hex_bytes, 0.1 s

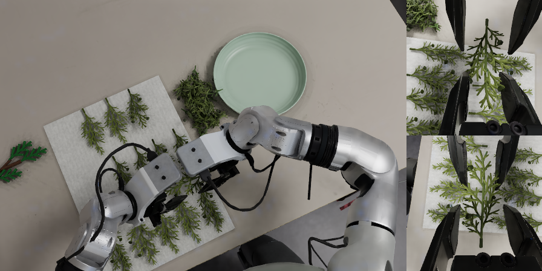R -14 833 175, -59 73 -35, -50 1 87, 47. L -45 842 157, 63 69 35, 49 -1 -87, 31. Camera 926, 0 96 29, 100 0 0

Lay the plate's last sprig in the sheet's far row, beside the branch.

7F57F57D48127FB8006BE800800800800800800FFF
